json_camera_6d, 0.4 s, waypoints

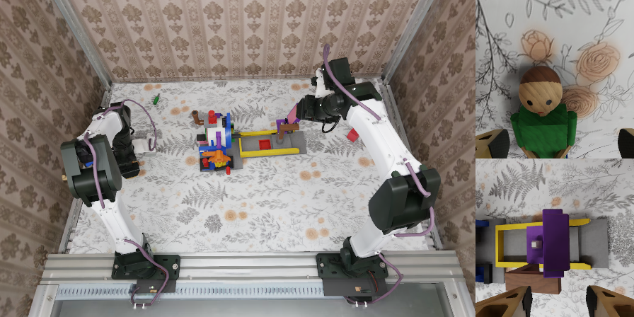R 208 -133 895, -25 2 97, 96 9 25, 36. L -380 24 1040, -15 59 79, 44 76 -48, 71. Camera 948, -3 -49 -87
{"right": {"position": [0.208, -0.133, 0.895], "rotation": [0.082, -0.996, 0.041, 0.964, 0.090, 0.249], "gripper": 0.036}, "left": {"position": [-0.380, 0.024, 1.040], "rotation": [0.887, -0.273, 0.373, 0.437, 0.761, -0.480], "gripper": 0.071}}

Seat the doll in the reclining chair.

{"right": {"position": [0.208, -0.132, 0.895], "rotation": [0.084, -0.996, 0.034, 0.961, 0.090, 0.261], "gripper": 0.036}, "left": {"position": [-0.388, 0.026, 1.058], "rotation": [0.886, -0.280, 0.369, 0.434, 0.779, -0.451], "gripper": 0.071}}
